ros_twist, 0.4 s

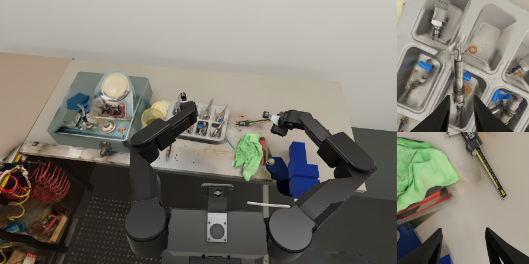R 542 -306 148, 33 15 -93, 88 -39 25, 49. L 630 138 97, 34 8 -94, 29 -96 2, 26. Camera -126 38 1175, 52 3 -85, 4 -100 -1

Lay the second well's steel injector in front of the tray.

right_twist: {linear: {x: 0.000, y: 0.000, z: 0.000}, angular: {x: 0.00, y: 0.00, z: 0.00}}
right_gripper: {position: 0.050}
left_twist: {linear: {x: 0.001, y: 0.006, z: -0.017}, angular: {x: 0.01, y: 0.01, z: 0.01}}
left_gripper: {position: 0.027}
